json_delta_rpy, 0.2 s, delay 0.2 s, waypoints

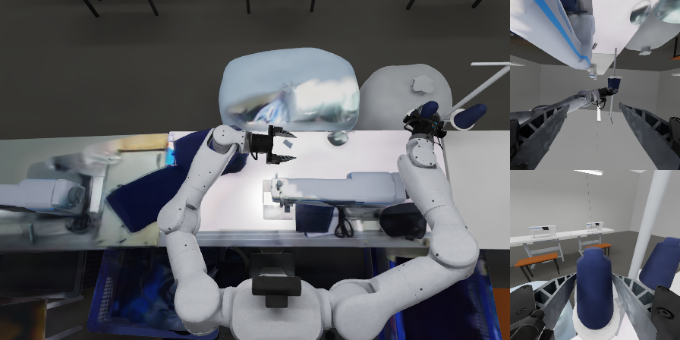R 633 -553 347, 86 -42 -28, -45 -89 -3, 50. L 498 -73 346, -7 -99 -15, 100 -6 -8, 77. Camera 145 18 1352, 26 5 -97, 1 -100 -5

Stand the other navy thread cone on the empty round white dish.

{"right": {"position": {"x": -1.5, "y": -0.7, "z": -7.0}, "rotation": {"roll": -0.1, "pitch": 1.0, "yaw": 0.0}, "grip": 0.43}, "left": {"position": {"x": -0.1, "y": -0.5, "z": -0.1}, "rotation": {"roll": 0.2, "pitch": 0.0, "yaw": 0.4}}}
